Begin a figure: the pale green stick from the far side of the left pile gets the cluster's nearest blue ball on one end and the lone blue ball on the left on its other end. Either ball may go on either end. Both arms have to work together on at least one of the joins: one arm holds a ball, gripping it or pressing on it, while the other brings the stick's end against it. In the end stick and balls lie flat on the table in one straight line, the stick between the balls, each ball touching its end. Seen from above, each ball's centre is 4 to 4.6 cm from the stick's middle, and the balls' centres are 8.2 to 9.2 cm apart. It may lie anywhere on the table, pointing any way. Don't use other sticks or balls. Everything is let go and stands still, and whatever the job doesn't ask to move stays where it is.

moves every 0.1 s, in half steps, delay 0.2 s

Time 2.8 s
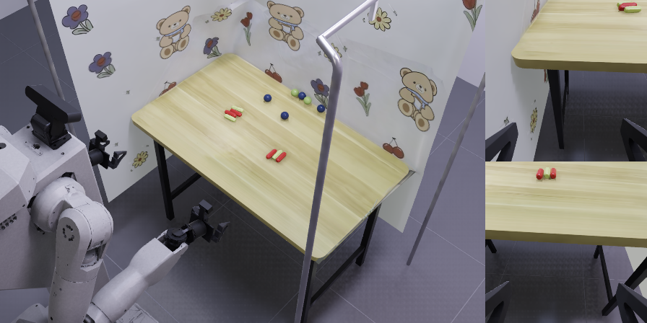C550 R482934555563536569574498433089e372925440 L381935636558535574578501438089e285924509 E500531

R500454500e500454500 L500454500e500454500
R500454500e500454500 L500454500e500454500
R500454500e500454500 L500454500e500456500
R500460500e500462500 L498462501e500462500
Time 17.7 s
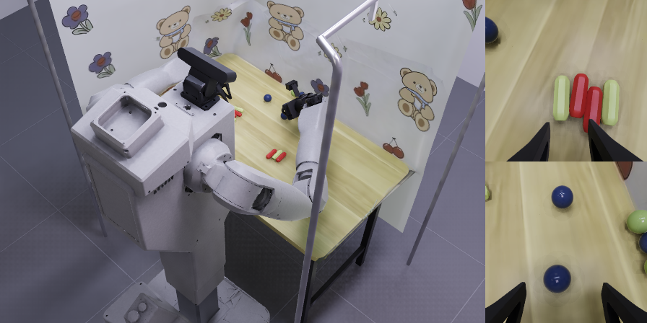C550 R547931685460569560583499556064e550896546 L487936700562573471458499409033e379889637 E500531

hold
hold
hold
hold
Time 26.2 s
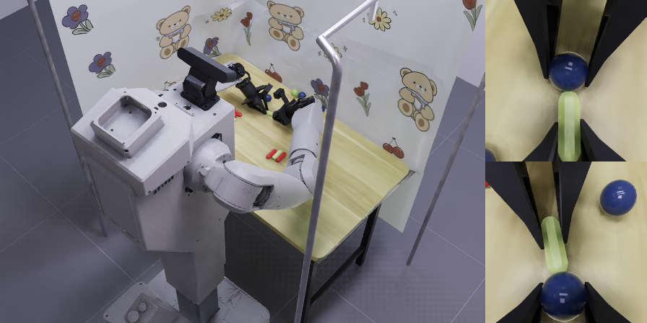C550 R535946689446570547565500576034e545891558 L526946694560574468454499411018e413896638 E500531

R498496501
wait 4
L500498500500502500525
L500498500500502500525
L500496500500502500519
R504498499 L497498503
R506498498 L494498502
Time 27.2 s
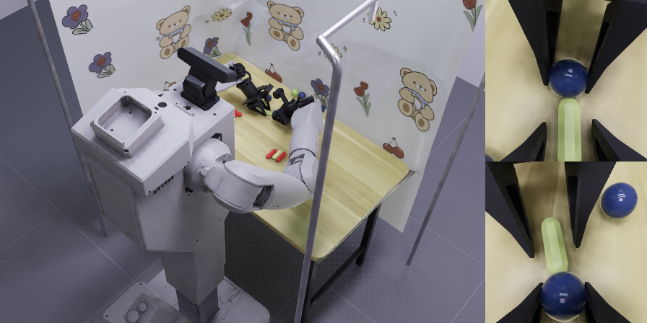C550 R534946689445570547565500576034e544891559 L527946693560574468453500412040e414896638 E500531

R506500498 L494498502
L497498503
L498490501
L495482504
L491462505500500500524
L488448507500498500524
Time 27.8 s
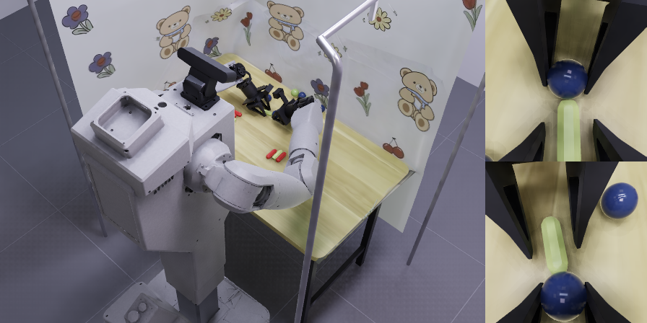C550 R534946689445569547565500576034e544891559 L526946693559574467453499412041e414896639 E500531

L487440532500496500513
L484448550500494500500
L491466567500492500500
L495484575500490500500
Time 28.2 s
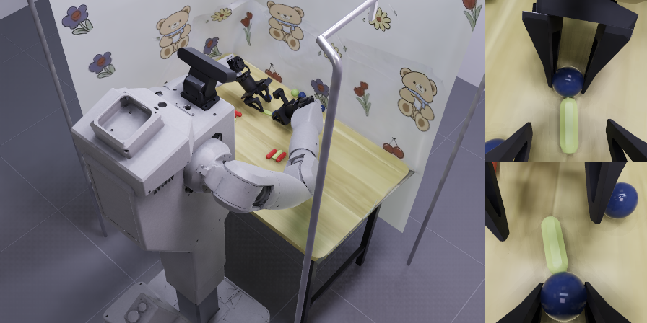C550 R534946689445569547565500576034e544891559 L525937697560573468453499412064e413893641 E500531

L499496564500492500500
L504498549500494500500
L506496529
L509496516500498497500
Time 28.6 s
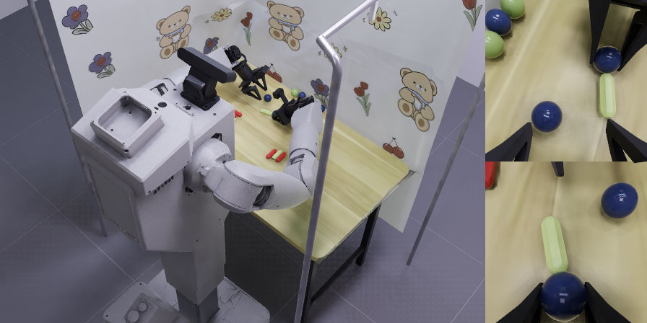C550 R534946689445569547565500576034e544891559 L522935709561574471459499409064e416890645 E500531

L504498507
hold
hold
R500496500
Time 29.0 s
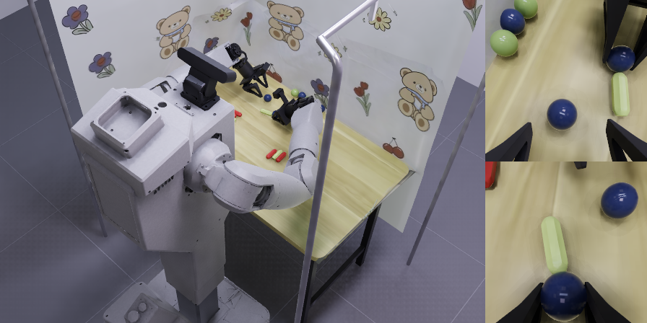C550 R534946689445569547565500576034e544891559 L524935712562573472460499409064e419888646 E500531

hold
hold
R500496500
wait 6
L504502499
L508510501500498503500
L517522501
L523530502
L522530498
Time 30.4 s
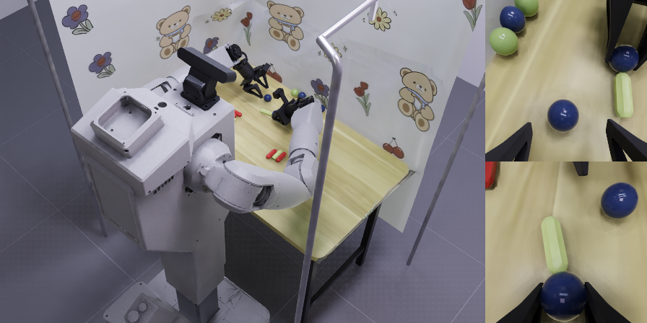C550 R534946689445569547565500576034e544891559 L524937713562573472461499408064e420889646 E500531

L516528494
L509522495
L504516499
L503504500500500500460
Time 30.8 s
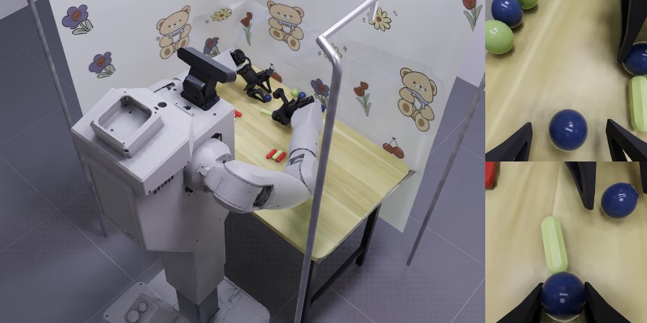C550 R534946689445569547565500576034e544891559 L528943712562573472461498408064e425889645 E500531

L501498502501500502460
L501494502503500500474
L501494502502500499491
L498498501500500500491
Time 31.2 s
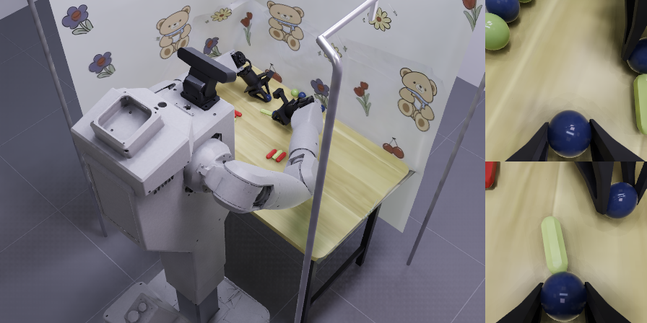C550 R534946689445569547565500576034e544891559 L528945712562573472461498408034e426889644 E500531

L497498500500500500491
L500496500
hold
L500496500
hold
hold
L500496500
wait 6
L502490499
L500482500
L488472492
L471464488
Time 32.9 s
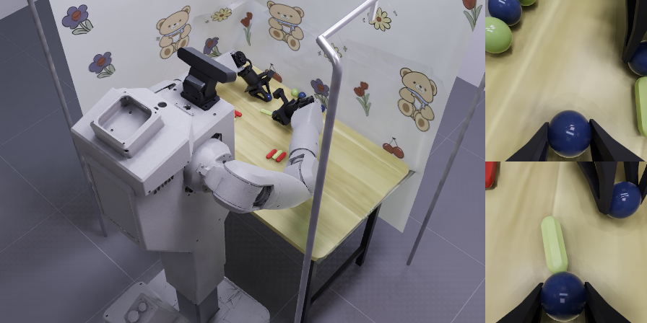C550 R534946689445569547565500576034e544891559 L529944712562573473461499408034e425890644 E500531

L443480472
L422498463
L419514456
L424518457
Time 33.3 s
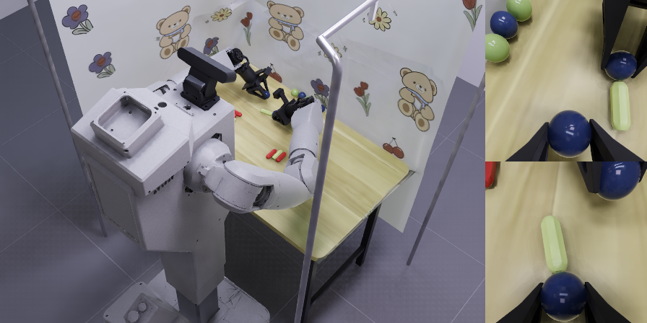C550 R535946689445569547565500576034e544891558 L524937708563573473461501408034e417891643 E500531

L463526468
L495532478
L514520491
L517510489
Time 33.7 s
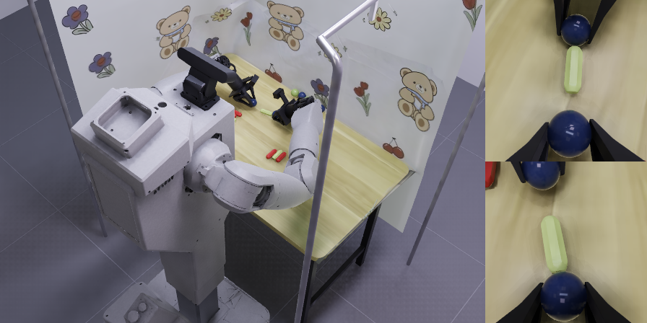C550 R535946689445569547565500576034e544891559 L512942701562574473461499408034e403895639 E500531

R498496501 L510504494
L504500499
hold
hold
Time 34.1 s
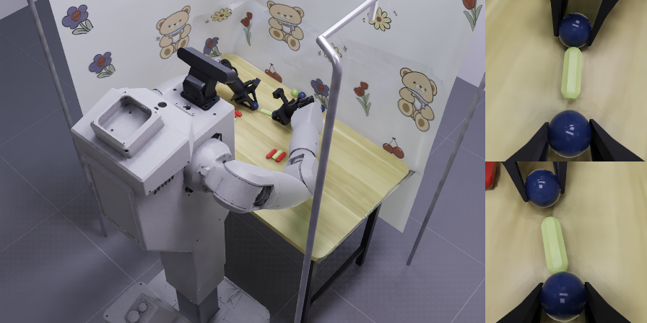C550 R534946689445569547565500576034e544891559 L514944699562573473461499408034e404896637 E500531

hold
hold
hold
L501496502
L501496502
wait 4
L502500496
L505502493
R500498500 L508506491
R500498500 L508508488
L508506488
R500500500 L508502491
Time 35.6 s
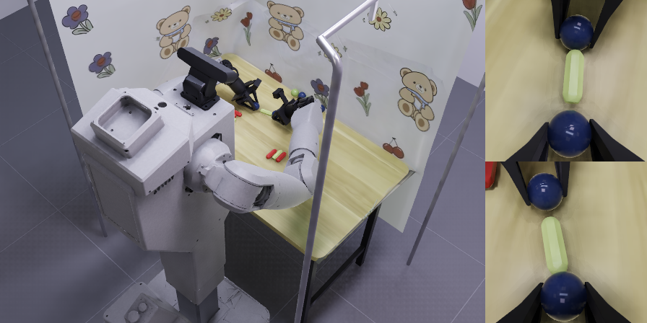C550 R534946689445569547565500576034e544891559 L515945699563573473461499408034e405896637 E500531

L508500494
L508498494
L506500495
L503502495
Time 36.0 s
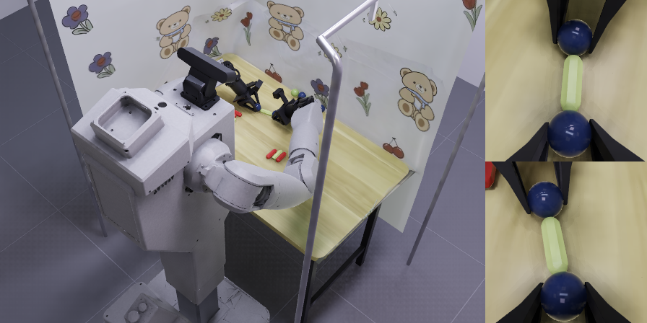C550 R535946689445569547565500576034e544891559 L517945698563573473461500408034e406897637 E500531

L502502493
L502500493
L502500493
L503500495
L502500496
L502498496
L502498496
hold
R499498498500498500540 L500500497498502501540
R499498498500498500540 L500500497498502501540
R500496500500500500532 L501496502500500500531
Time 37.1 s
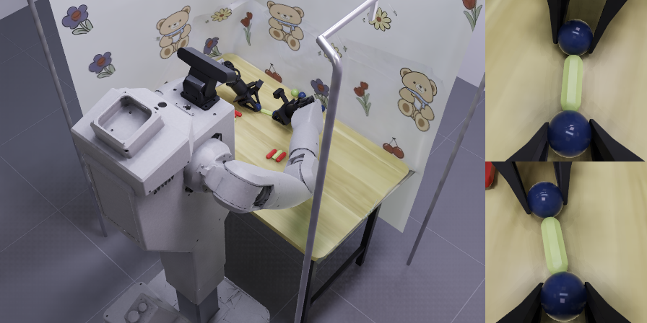C550 R535946689445569547565500576038e544891559 L517946698562573473461500408039e406897637 E500531

R501494502500500500511 L495492509500498500511
R500494500 L493492511
R498494501 L492494509
R500496500 L495496507
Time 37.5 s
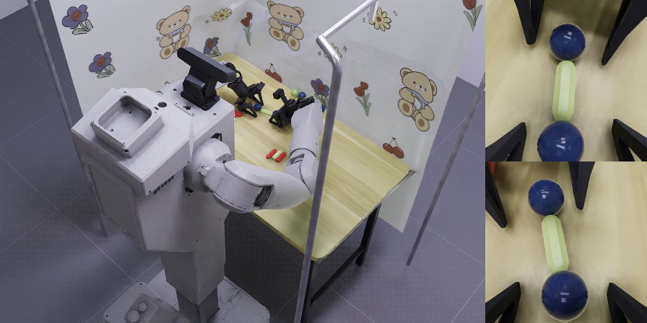C550 R535947689445570547565500576074e544891559 L518946696562573472460498408074e407897636 E500531

R500496500 L497496503
R502488499 L495488504
R503480497 L494480502
R508464494 L490464506
R514452488 L487446506
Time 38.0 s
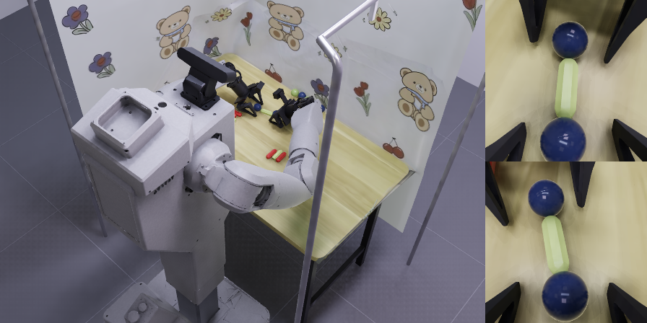C550 R534946689445570546565500576074e545891558 L518946697562573472461498408074e406897637 E500531

R521438488 L486432509
R521430488 L485428510
R516438492 L488436507
R513444494 L491444505
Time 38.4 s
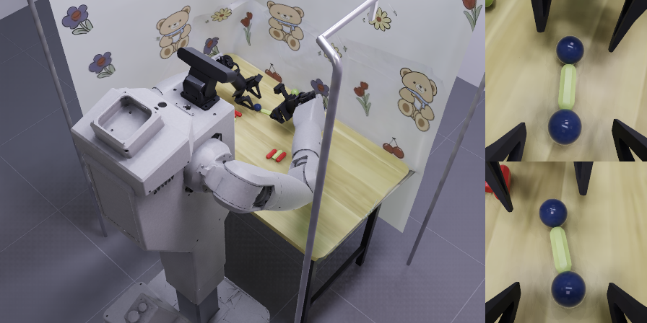C550 R535937687445570546565501576074e548891556 L515936698562573472461498408074e403895638 E500531

R509462495 L494460502
R507474496 L497472500
R506488498 L500484500
R504492499 L502490499
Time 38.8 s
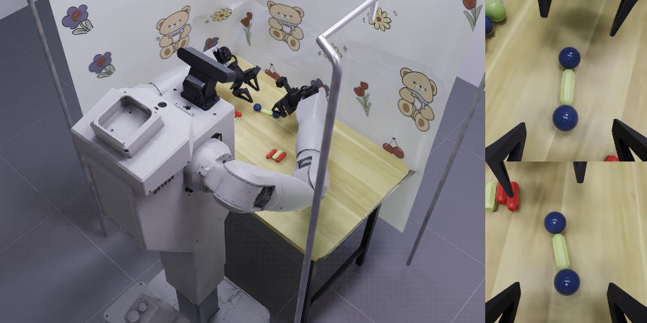C550 R537928687445570546565500576074e552890554 L514928699562574472461498408074e401893640 E500531

R503496497 L500492500
R503496497 L500494500
R502496499 L500494500
L500494500
L500494500
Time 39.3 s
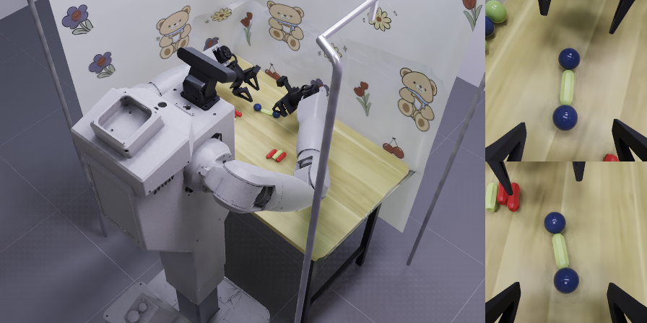C550 R537928686445570546565500576074e552889554 L514927699562574472461498408074e400893641 E500531

L500496500
hold
hold
hold
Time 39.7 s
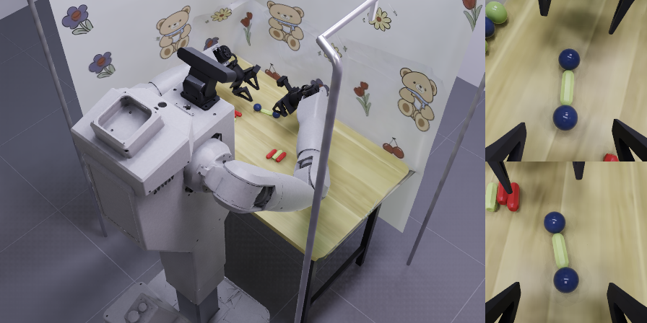C550 R537927686445570546565500576074e552889554 L514927699562574472461498408074e400892641 E500531

hold
hold
hold
hold
